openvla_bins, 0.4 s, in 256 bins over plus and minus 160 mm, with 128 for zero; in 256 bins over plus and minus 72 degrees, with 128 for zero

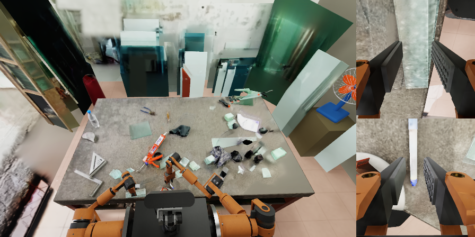R -64 522 1359, -1 67 74, 78 -46 42, 22. L -338 580 1309, 0 67 74, 15 74 -66, 35. Camera 1408, 0 -67 -74

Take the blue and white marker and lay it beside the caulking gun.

128 139 141 128 128 128 86 128 128 128 128 128 128 128
